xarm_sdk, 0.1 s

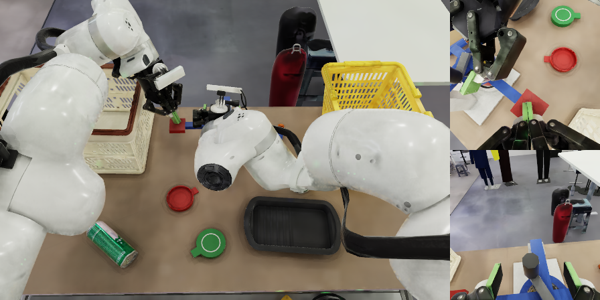R 615 -18 164, 90 -6 -43, -6 -100 0, 88. L 588 111 150, -40 -42 -82, -72 69 0, 0. Camera -10 -4 864, 57 -2 -82, -2 -100 2
right.set_servo_cartesian([614.7, -17.7, 163.6, 179.6, -64.4, -3.4])
right.set_gripper_position(850)
left.set_servo_cartesian([587.5, 111.2, 149.5, 179.7, -35.3, -133.5])
left.set_gripper_position(0)

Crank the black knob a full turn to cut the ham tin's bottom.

right.set_servo_cartesian([614.8, -16.5, 163.3, 179.6, -64.1, -3.4])
right.set_gripper_position(849)
left.set_servo_cartesian([587.5, 111.1, 140.6, 179.6, -35.1, -133.5])
left.set_gripper_position(3)
